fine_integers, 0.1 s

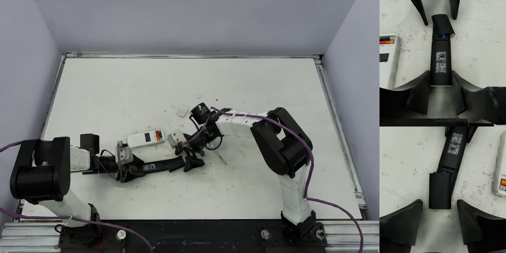R 249 38 19, -36 73 -58, 90 44 0, 62. L 221 176 18, 17 -93 -32, -98 -18 1, 40. Camera -164 12 939, 51 0 -86, -1 -100 0
24865,3841,1923,-11931,-19233,-6173,6166,22110,17644,1823,15999,-13226,11419,4007

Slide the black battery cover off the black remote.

24335,3779,1105,-12037,-19122,-5866,6188,22108,17641,1823,15995,-13225,11420,0
